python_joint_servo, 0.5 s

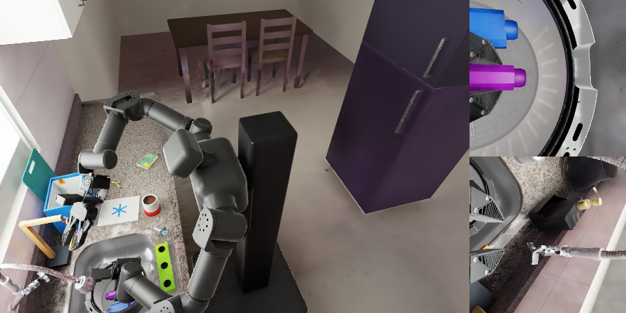R joints 65 -140 -62 -110 -114 19 -19, 546 16 213, 53 54 -65, 72 -70 0, 37. L joints -40 29 -66 -86 98 31 61, 471 87 -127, 42 -1 -91, -2 -100 0, 33. Camera 96 690 1164, -19 -70 -69, -96 26 0
right.servo_j([1.138, -2.437, -1.081, -1.919, -1.987, 0.334, -0.330])
right.gripper.move(0.037)
left.servo_j([-0.692, 0.499, -1.156, -1.506, 1.715, 0.543, 1.066])
left.gripper.move(0.033)

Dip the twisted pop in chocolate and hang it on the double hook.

right.servo_j([1.108, -2.171, -1.011, -2.026, -1.598, 0.295, 0.182])
right.gripper.move(0.040)
left.gripper.move(0.000)
